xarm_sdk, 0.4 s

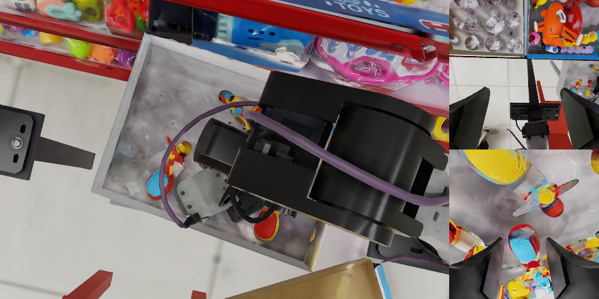R 50 -65 45, -6 23 -97, 77 63 11, 52. L 276 360 538, 45 1 -89, 3 -100 1, 87. Camera -5 5 948, 7 -2 -100, 22 -98 4
right.set_servo_cartesian([49.8, -65.4, 45.0, 173.8, -12.6, 131.0])
right.set_gripper_position(507)
left.set_servo_cartesian([276.1, 360.4, 538.3, 179.6, -26.7, 1.7])
left.set_gripper_position(850)

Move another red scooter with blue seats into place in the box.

right.set_servo_cartesian([50.1, -65.5, 44.7, 173.8, -12.6, 131.0])
right.set_gripper_position(0)
left.set_servo_cartesian([276.0, 360.3, 538.5, 179.6, -26.7, 1.7])
